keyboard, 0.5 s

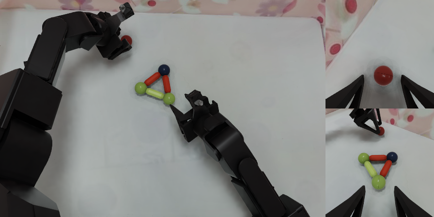R 98 714 190, -50 54 68, 80 -1 60, 45. L -58 754 383, 51 81 29, 52 -1 -86, 60. Camera 790, 7 97 24, 100 -7 0

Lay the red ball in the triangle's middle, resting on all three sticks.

L> d3 f5 w1 z2
